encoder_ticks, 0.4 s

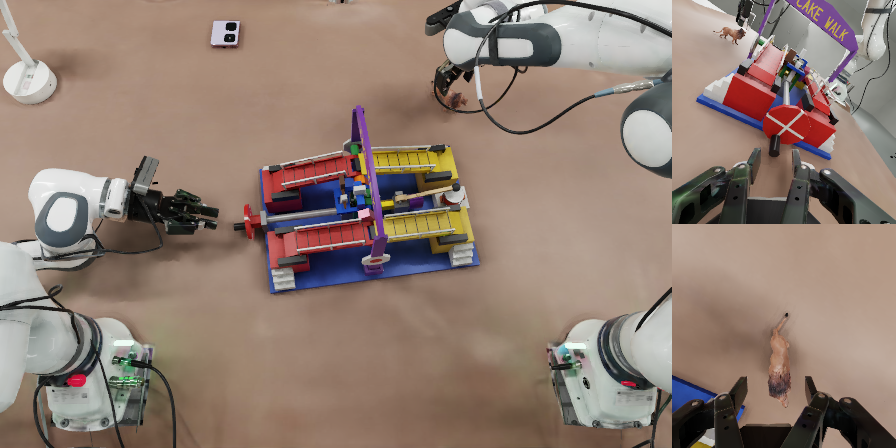R joints 24 33 -2 -98 1 131 -11, 620 -265 94, 0 0 -100, 57 -82 0, 68. L joints 96 81 -51 -161 39 155 62, 282 302 61, -8 -93 -35, -85 -12 52, 38. Camera -94 15 1027, 35 1 -94, 1 -100 -1
2321,2421,2027,930,2055,3543,1921,68,3144,2968,1471,218,2494,3810,2753,38

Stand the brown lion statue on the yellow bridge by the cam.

2321,2452,2027,916,2056,3593,1921,68,3144,2968,1471,218,2494,3810,2753,38
